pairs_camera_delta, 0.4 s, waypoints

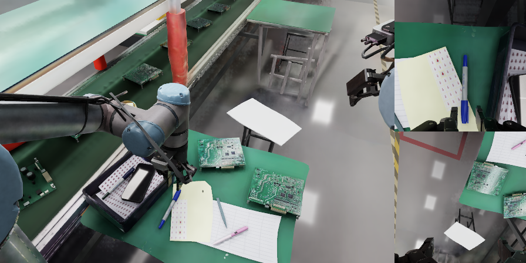R 367 -60 543, 7 31 95, -99 -8 10, 88. L -70 159 793, -5 80 60, -93 -26 27, 27. Camera 756, 0 -72 -70

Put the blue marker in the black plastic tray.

L: position x=-11 y=+49 z=+9 rotation rx=+7.3 ry=+1.3 rz=+0.0 grip=+1
